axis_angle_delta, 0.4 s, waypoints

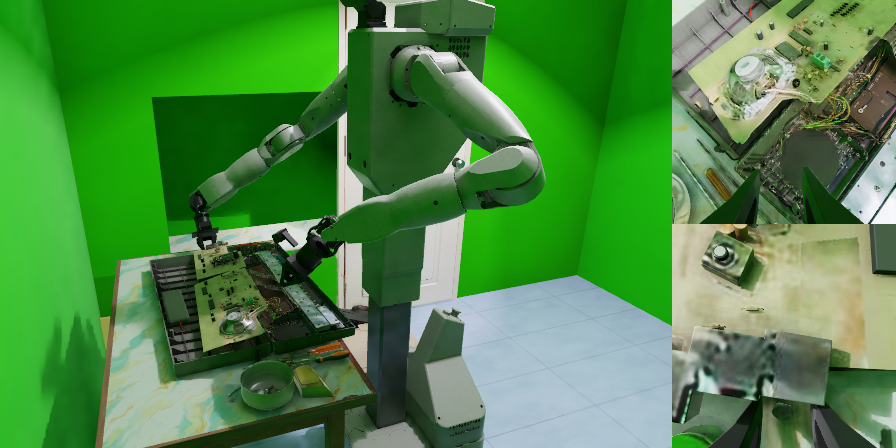R 577 -394 24, -8 59 -80, 100 2 -8, 30. L 451 273 200, 46 -46 -76, -71 -71 0, 27. Base. Camera 742 1428 791, -33 -88 -34, -94 35 0

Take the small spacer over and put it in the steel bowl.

right position: -0.6 -0.1 -1.0; rotation: -0.10 0.96 -0.26 0.6; gripper: 2.9
left position: 0.0 0.0 0.0; rotation: -0.33 0.56 0.76 0.1; gripper: 2.8
base: 0.0 0.0 0.0
